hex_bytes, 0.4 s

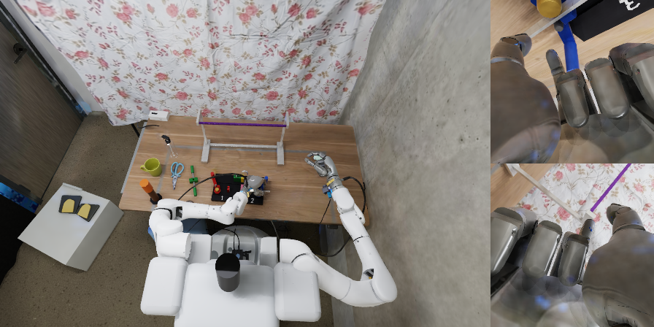R 306 1071 668, -84 28 46, -53 -30 -79, 21, tips -59 -145 235, -56 -174 235, -29 -143 139, -8 -144 135, 11 -149 126. L 111 1345 626, 30 95 9, 4 -11 99, 21, tips -62 151 220, -61 181 220, -33 154 124, -12 156 120, 8 162 113. Camera 1420, 0 86 51, 100 0 0

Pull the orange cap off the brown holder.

800800800800800800BF48008008008008008008008008008008008008008008009797E26868DE63C726A627DD7C18137E4845811800800800800800800800800800
